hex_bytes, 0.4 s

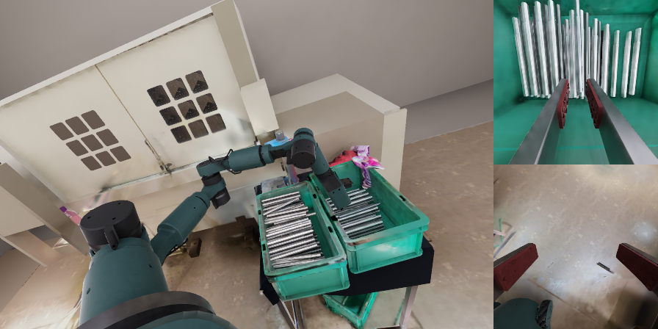R 483 835 -220, 43 87 26, 55 -2 -84, 86. L 125 546 497, 25 97 2, 9 0 -100, 17. Base. Head 58 43. Camera 644, -18 52 83, 94 33 0

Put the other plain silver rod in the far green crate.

80080080080080080000086D7FA6F28079047EACE0800800800800800
